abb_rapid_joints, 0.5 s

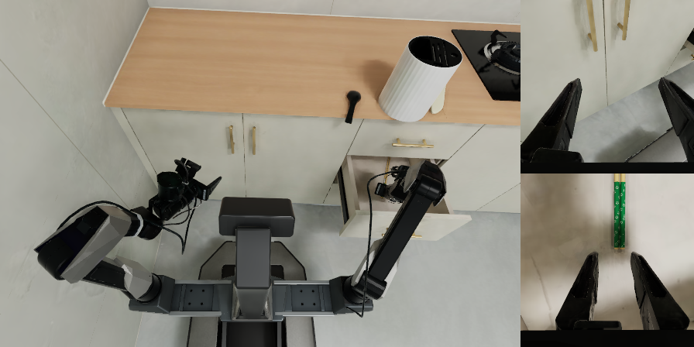R joints -32 138 -55 -24 4 -8, 389 -547 -164, 47 -18 -86, -39 -92 -1, 33. L joints -34 87 -21 -46 3 -2, 296 143 112, 81 -48 -34, -51 -86 1, 74. Camera -165 0 836, 54 -2 -84, 0 -100 3
T_ROB_R: MoveAbsJ [-31.7,138.2,-54.5,-23.7,3.6,-7.6], vmax, fine, tool0;
T_ROB_R: g_MoveTo 33.3;
T_ROB_L: MoveAbsJ [-33.7,87.0,-20.8,-45.5,2.6,-2.2], vmax, fine, tool0;
T_ROB_L: g_MoveTo 73.9;

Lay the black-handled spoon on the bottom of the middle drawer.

T_ROB_R: MoveAbsJ [-21.2,112.3,-55.3,3.0,-0.3,0.7], vmax, fine, tool0;
T_ROB_R: g_MoveTo 39.6;
T_ROB_L: g_MoveTo 75.1;
